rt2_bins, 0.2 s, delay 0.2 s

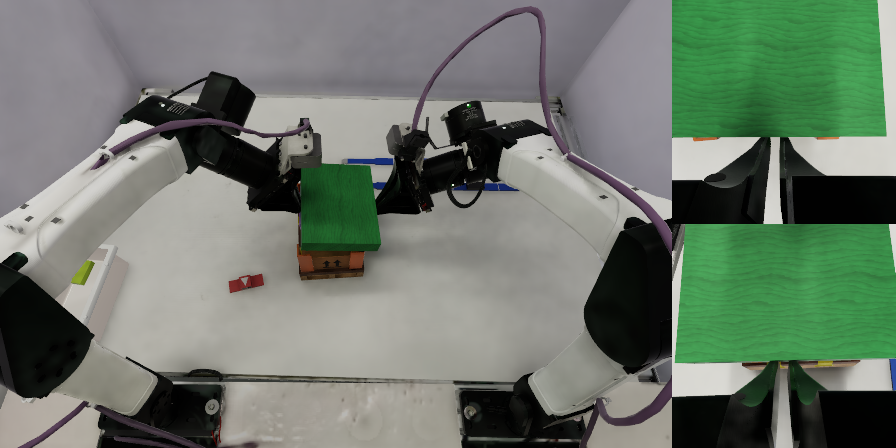R 323 -66 164, -12 91 -39, 99 8 -10, 8. L 312 79 183, 0 -74 -68, -99 -8 9, 6. Camera 9 3 706, 45 1 -89, 2 -100 -1

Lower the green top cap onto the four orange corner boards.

0 132 129 127 128 128 128 235 131 129 127 128 128 128 239
